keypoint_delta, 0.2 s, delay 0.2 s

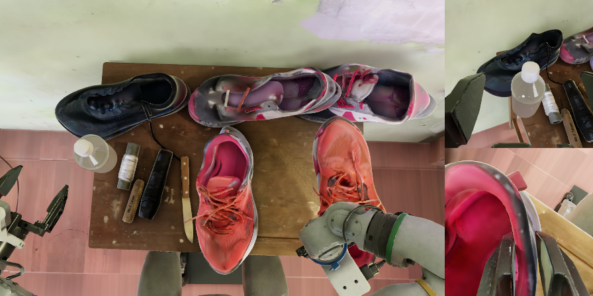R 219 777 -48, 37 92 -15, -83 25 -50, 16. L -282 666 66, 38 29 88, 92 -7 -38, 82. Camera 880, 2 98 18, 100 -2 0

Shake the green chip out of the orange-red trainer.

R496505506482507533509501550 L500500500
